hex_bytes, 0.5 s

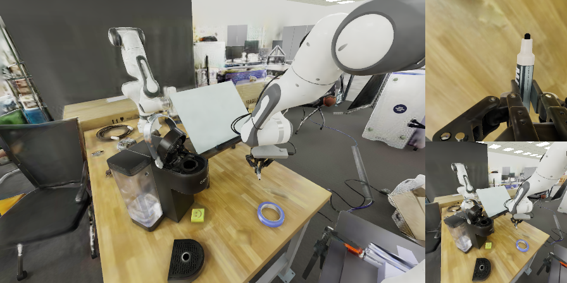R 207 560 656, -2 100 2, -100 -2 4, 18. Camera 617, -1 51 86, 100 3 0

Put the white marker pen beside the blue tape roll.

7FD80580B8147ED806FFF
